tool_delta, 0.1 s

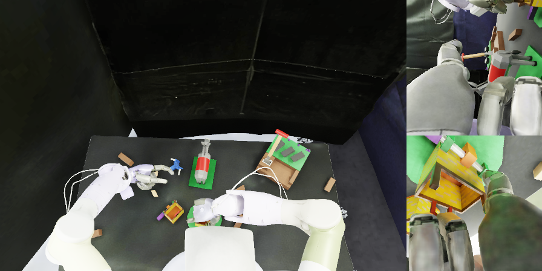R 5 1228 255, -1 100 -1, 97 1 -23, 66, tips -50 -65 199, -47 -141 197, -18 -81 94, 4 -77 91, 19 -89 78. L -142 1120 395, 91 10 -40, 19 75 63, 83, tips -57 56 197, -56 153 196, -19 77 97, 5 76 97, 19 85 80. Camera 1285, 1 88 48, 100 -1 0

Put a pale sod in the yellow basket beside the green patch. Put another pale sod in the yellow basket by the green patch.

R500500495500500500503t500500500i500500500 L500500500500500500502t500500500i500500500
